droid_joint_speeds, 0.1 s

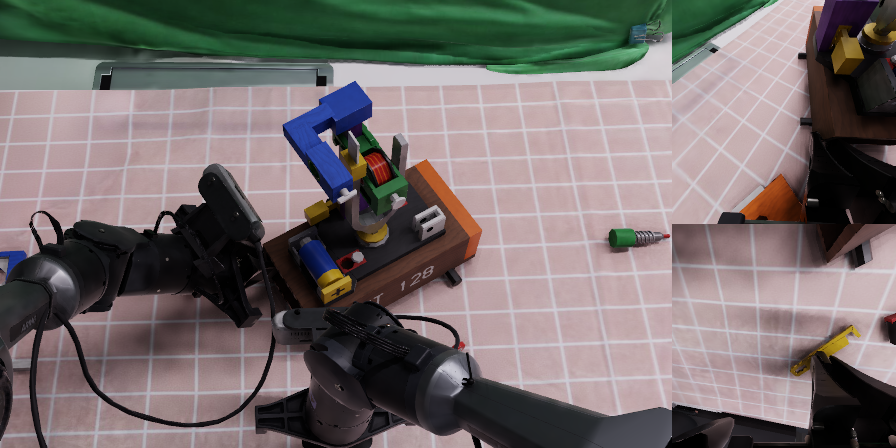R joints 50 115 -79 5 54 43, 235 28 32, -2 10 -99, 11 -99 -11, 15. L joints -12 114 -62 -80 31 113, 420 102 35, 39 -60 -70, -84 -54 0, 7. Camera -1 14 861, 49 1 -87, 3 -100 0

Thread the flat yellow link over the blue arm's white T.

[0.04, -0.24, 0.35, 0.01, -0.13, 0.07, 1.00, 0.00, 0.00, 0.00, 0.00, 0.00, 0.00, 1.00]
